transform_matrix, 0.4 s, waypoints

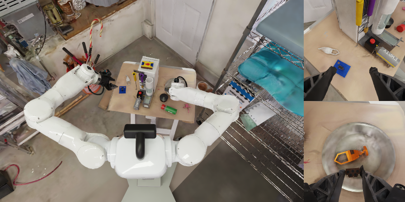R 520 -204 72, 54 -5 -84, -10 -99 0, 22. L 479 216 204, 29 -49 -82, -86 -50 0, 60. Camera -152 -43 1199, 45 0 -89, 2 -100 0
right matrix: 0.836 -0.104 0.539 0.520 -0.089 -0.995 -0.054 -0.204 0.542 -0.003 -0.840 0.072; gripper: 0.022
left matrix: 0.413 -0.863 0.290 0.479 -0.709 -0.504 -0.493 0.216 0.571 -0.002 -0.821 0.204; gripper: 0.060

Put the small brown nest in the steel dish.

right matrix: 0.841 -0.126 0.526 0.529 -0.106 -0.992 -0.067 -0.219 0.530 0.001 -0.848 0.030; gripper: 0.000
left matrix: 0.413 -0.863 0.291 0.479 -0.708 -0.505 -0.493 0.216 0.572 -0.002 -0.820 0.204
